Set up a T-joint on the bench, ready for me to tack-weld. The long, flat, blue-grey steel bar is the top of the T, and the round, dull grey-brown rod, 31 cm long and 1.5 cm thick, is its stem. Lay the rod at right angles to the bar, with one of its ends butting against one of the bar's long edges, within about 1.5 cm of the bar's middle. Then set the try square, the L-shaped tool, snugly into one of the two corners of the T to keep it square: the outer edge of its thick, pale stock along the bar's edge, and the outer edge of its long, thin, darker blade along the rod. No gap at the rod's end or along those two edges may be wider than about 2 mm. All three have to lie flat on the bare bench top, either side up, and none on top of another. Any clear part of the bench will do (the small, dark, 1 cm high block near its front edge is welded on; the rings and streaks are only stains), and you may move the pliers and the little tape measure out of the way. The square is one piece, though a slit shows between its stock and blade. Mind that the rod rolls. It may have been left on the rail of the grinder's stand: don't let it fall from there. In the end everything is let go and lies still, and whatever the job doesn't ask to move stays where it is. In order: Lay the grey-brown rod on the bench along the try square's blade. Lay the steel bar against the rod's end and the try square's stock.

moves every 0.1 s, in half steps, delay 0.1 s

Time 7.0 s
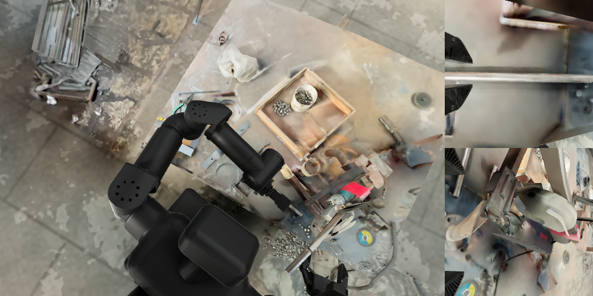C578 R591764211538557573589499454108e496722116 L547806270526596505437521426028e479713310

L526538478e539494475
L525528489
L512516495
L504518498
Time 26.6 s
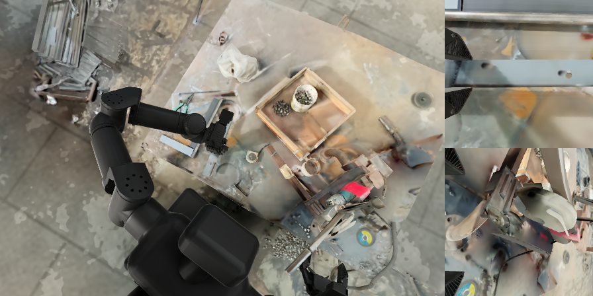C578 R591764211538557573589499454108e496722116 L493810309500600500594500466036e414714316

L476498485500462500490
L477498484500460500490
L476498482500460500490
L476498482500462500490
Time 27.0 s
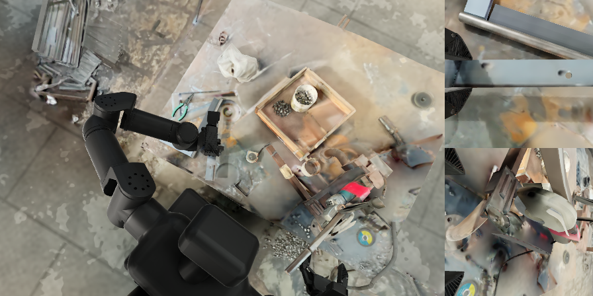C578 R591764211538557573589499454108e496722116 L487810306500600500600500498036e408714313

L477498484500462500490
L477498484500462500490
L477498484498462499490
L477498484498460499490
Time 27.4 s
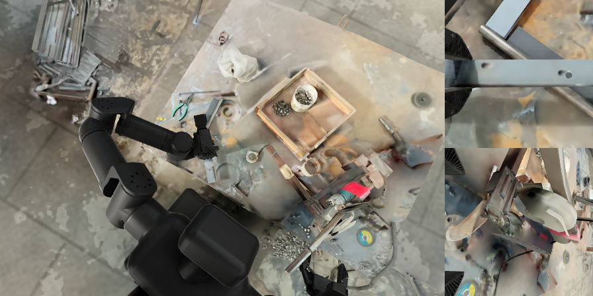C578 R591764211538557573589499454108e496722116 L482810303500600500597500526036e405715311

L478498486500460500490
L477498484500462500490
L479498482500462500490
L479498482500462500490
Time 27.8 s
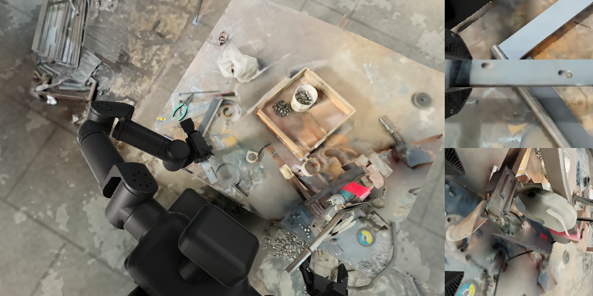C578 R591764211538557573589499454108e496722116 L478810301499600500587501550036e404717309

L480498483500462497490e493524481
L482498485500460497490e492528478
L480502483498460499490
L484504484498460499490
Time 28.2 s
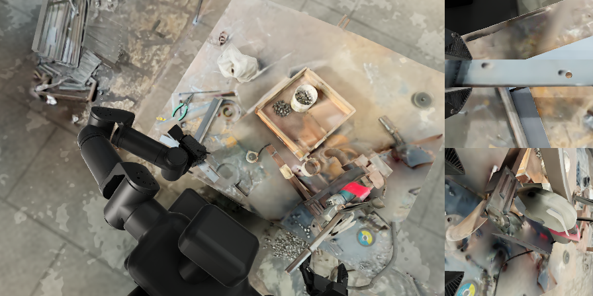C578 R591764211538557573589499454108e496722116 L473810298500600501569500572036e402721305

L486506488500460500490
L489512488500468500490
L487518487500476500490
L489522491500488500490e487526468
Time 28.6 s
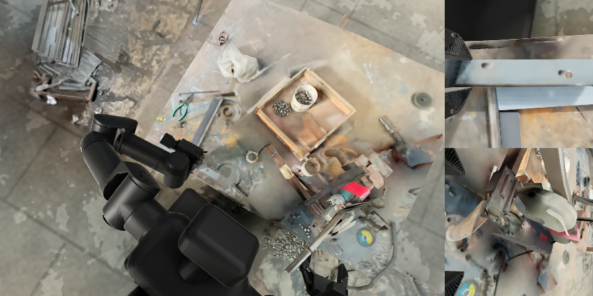C578 R591764211538557573589499454108e496722116 L470812296500600501549500587036e403727301

L495524496e488520471
L495524496
L496518499
L499512502
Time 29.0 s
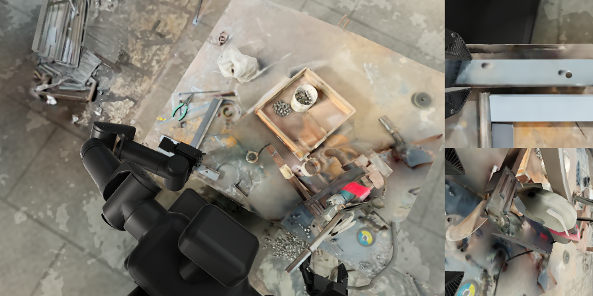C578 R591764211538557573589499454108e496722116 L468816295499600500547500589036e401731297

L502510501
L502510501
L502512501
L499510502e493510484
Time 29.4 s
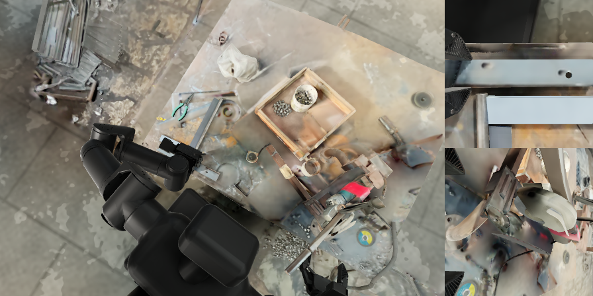C578 R591764211538557573589499454108e496722116 L468819295499600500546500589036e401732295

L502504501e494508485
hold
hold
hold
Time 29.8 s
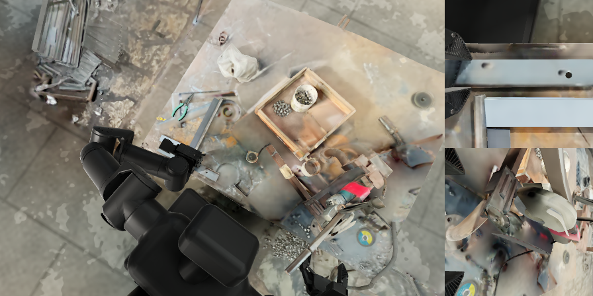C578 R591764211538557573589499454108e496722116 L468820294499600500546500589036e400733294

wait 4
L503502505
L506504508
L506504505
L505502504500502500490
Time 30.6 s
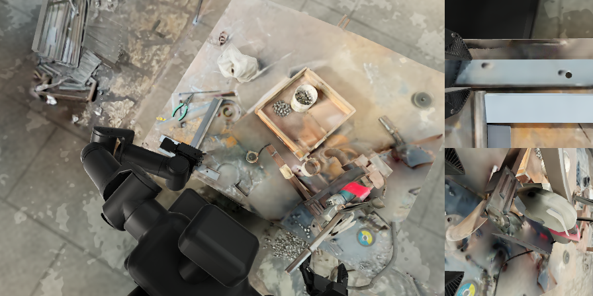C578 R591764211538557573589499454108e496722116 L469820296500600501546500589036e401733294

L505504504
L503502505e499508492
L503502505e499508489
L502502504
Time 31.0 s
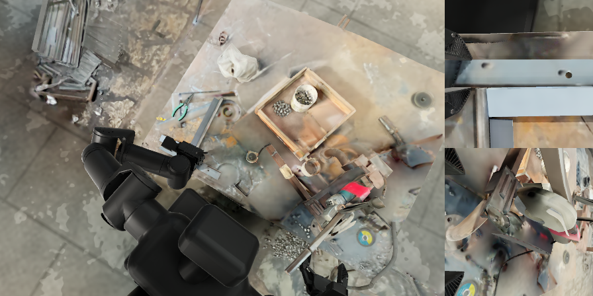C578 R591764211538557573589499454108e496722116 L470820297500600501547500588036e401734293

L502502504
L502502504
hold
hold
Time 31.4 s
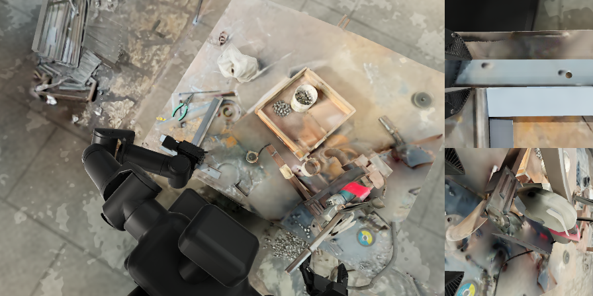C578 R591764211538557573589499454108e496722116 L470820297500600500547500588036e401734293

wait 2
L499502502
L499502502500502500514
L499502502500502500514
L499502502500500500512
L497502497499500502506
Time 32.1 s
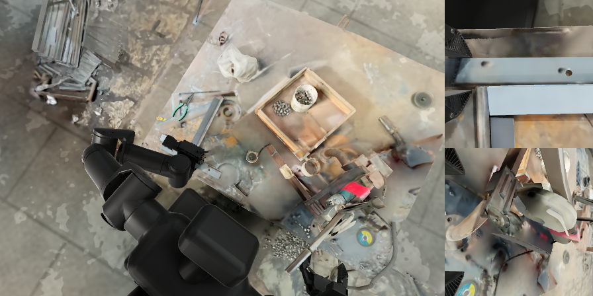C578 R591764211538557573589499454108e496722116 L471821298500600500548500588045e401734293

hold
hold
hold
hold
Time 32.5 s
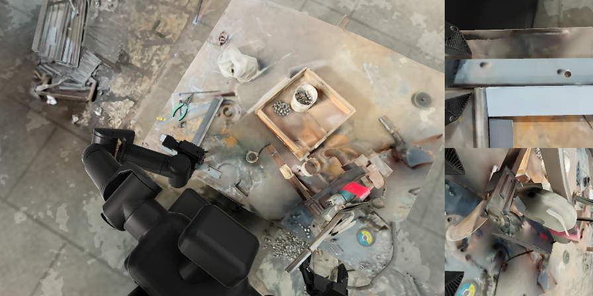C578 R591764211538557573589499454108e496722116 L471821298499600500548500588049e401734293

L502468501
L500436503
L511410527503500497540
L517402545501500498540
L523406572504500498540
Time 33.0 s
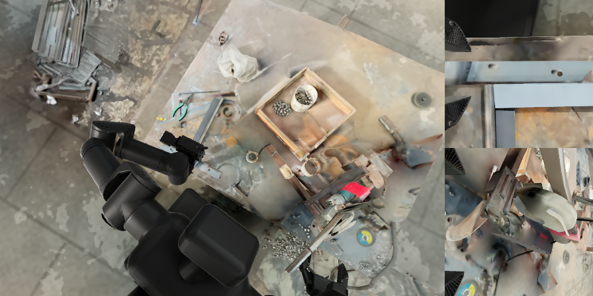C578 R591764211538557573589499454108e496722116 L471806301499600499547502588075e402728300

L527414586504500498533
L528416591503500497521
L528414594503500497512
L525414594
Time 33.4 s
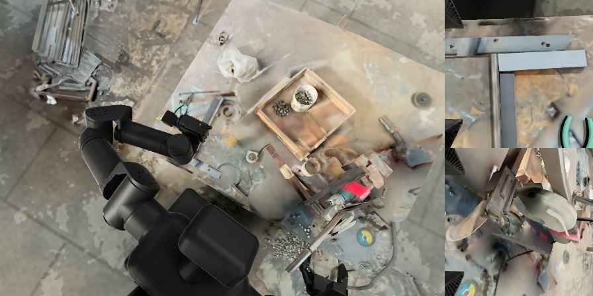C578 R591764211538557573589499454108e496722116 L475789316499600498548502588108e404718308

L525416594e517434543
L526418590
L523422585506498500500
L513454550
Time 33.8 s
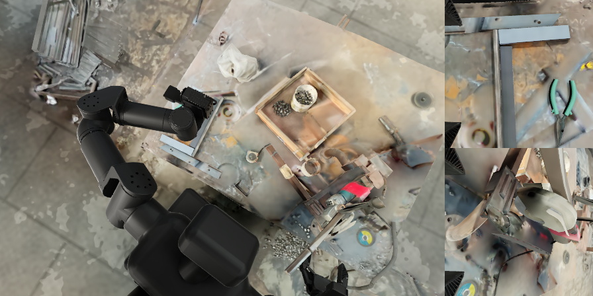C578 R591764211538557573589499454108e496722116 L479776331499600499548502588108e406709314

L505482522
hold
hold
hold
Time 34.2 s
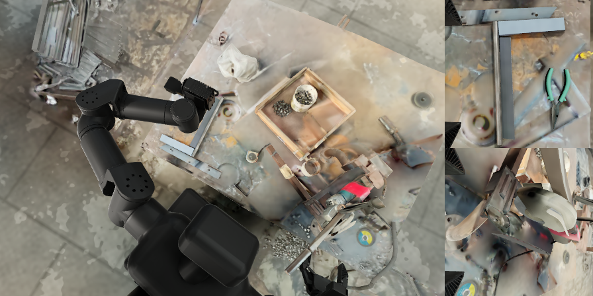C578 R591764211538557573589499454108e496722116 L480772335499600500547500588108e408705316

hold
hold
hold
hold
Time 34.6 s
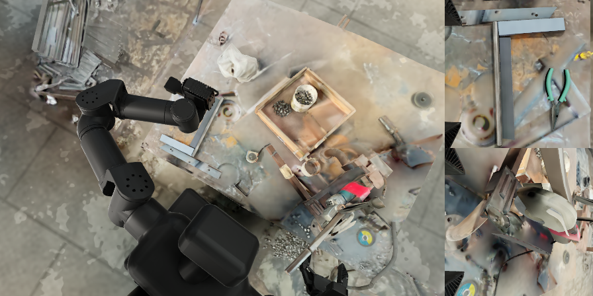C578 R591764211538557573589499454108e496722116 L480772335499600500547500588108e408705316

hold
hold
hold
hold
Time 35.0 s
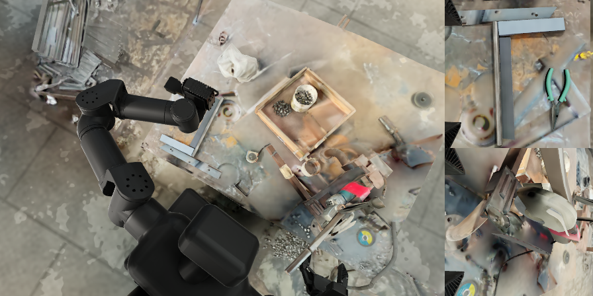C578 R591764211538557573589499454108e496722116 L480772335499600500547500588108e408705316

hold
hold
hold
hold
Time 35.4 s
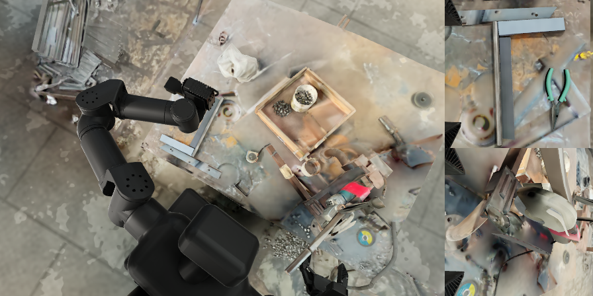C578 R591764211538557573589499454108e496722116 L480772335499600500547500588108e408705316

done
